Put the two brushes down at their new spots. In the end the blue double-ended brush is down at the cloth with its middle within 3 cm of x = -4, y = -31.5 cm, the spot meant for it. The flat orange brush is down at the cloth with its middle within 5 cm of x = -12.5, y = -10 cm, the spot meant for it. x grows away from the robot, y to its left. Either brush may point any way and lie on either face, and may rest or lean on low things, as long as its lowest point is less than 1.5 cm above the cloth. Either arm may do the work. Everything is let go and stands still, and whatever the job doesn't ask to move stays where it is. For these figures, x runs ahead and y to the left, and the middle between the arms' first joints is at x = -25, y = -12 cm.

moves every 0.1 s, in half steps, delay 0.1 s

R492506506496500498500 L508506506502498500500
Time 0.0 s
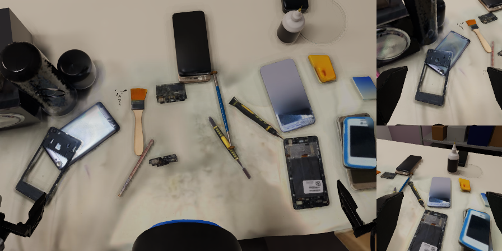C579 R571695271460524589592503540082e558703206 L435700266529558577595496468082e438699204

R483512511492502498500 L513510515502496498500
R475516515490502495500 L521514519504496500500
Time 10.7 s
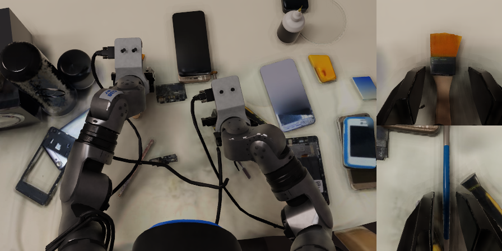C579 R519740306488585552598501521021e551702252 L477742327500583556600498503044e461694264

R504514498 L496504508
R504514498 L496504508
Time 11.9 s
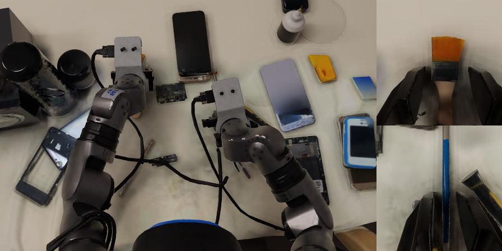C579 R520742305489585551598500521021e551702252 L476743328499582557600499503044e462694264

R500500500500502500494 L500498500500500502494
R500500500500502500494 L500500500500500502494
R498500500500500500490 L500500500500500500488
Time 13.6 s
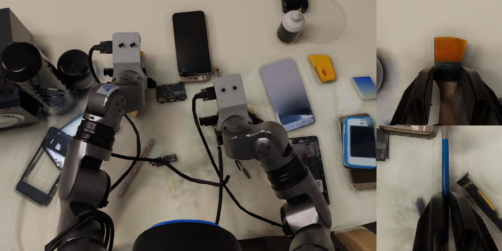C579 R520736305490586551598500520007e551701253 L475737328497583556600501503026e460693265

R496492502 L504492502
R496494502 L504492502
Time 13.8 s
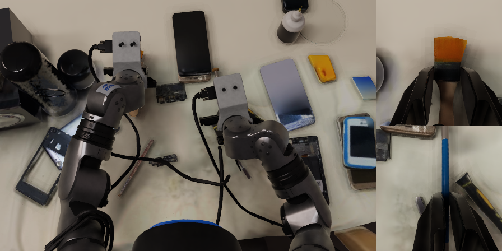C579 R520736305490586551598500520007e551701253 L476737328498583556600501503026e460693265

R496494502 L502496502
R496494502 L504496502
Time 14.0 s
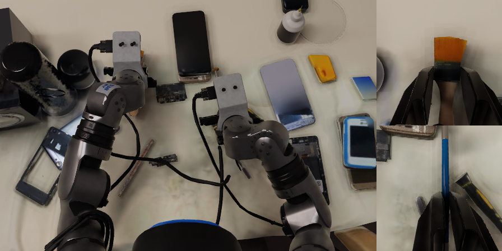C579 R520736305489586551598500520007e551701253 L476736328498583556600501503026e460692265

R496496502 L502498502
R498498502
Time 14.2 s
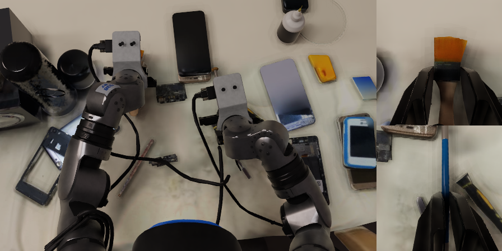C579 R520735305489585551598500520007e551701253 L476736328498583556600500503026e460692265

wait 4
R504500496500498500500 L505500488500504500500
R511500491500496500500 L509500478500508500500
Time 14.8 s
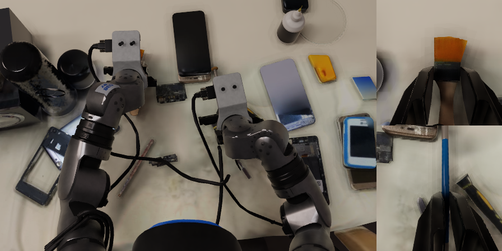C579 R520735305489585551598500521007e551701253 L476736328499582557600499503026e460693264

R515500487 L514500469500512500500
R515502483498494500500 L516498469500512500500
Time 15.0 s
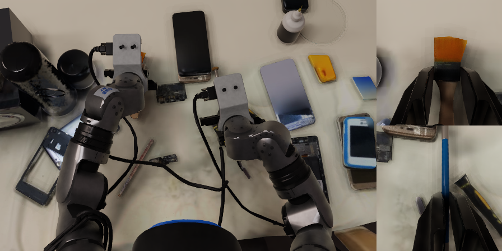C579 R521735304489585551598500522007e552701252 L477736325501582557600499500026e459695263

R515502485498494502500 L516498469500512500500
R517502485498494500500 L516498469500512500500
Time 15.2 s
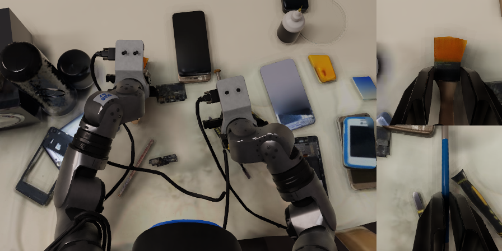C579 R522735303488585551597500524007e554701252 L478736323503582557600499496026e457696261

R513502485498496500500 L514500473500510500500
R513502485500494500500 L514500471500510500500
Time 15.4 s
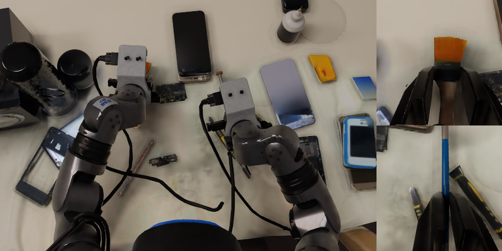C579 R523735302487585551597500525007e555701251 L480736320505582557600499493026e457698260

R515502485 L512502469500512502500
R517502485500494500500 L514502467498512502500
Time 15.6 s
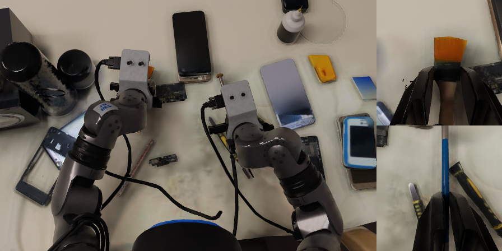C579 R524735301486585551596500527007e556701250 L481736318507582557599499490026e456699258

R517502485 L514502467498512500500
R519502483498494502500 L514502467498512500500
